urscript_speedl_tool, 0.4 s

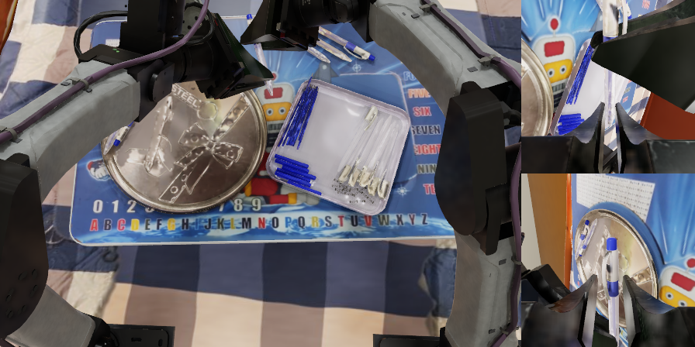R -18 614 408, -75 59 29, 64 75 12, 26. L -9 612 344, 66 61 44, 61 -78 15, 10. Camera 733, -1 95 30, 100 2 0

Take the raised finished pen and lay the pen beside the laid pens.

speedl(in_tool([0.001, 0.002, -0.001, 0.00, 0.00, 0.00]), a=5) # right
rq_move(228) # right
speedl(in_tool([0.000, 0.001, -0.001, 0.00, 0.00, 0.00]), a=5) # left
rq_move(255) # left
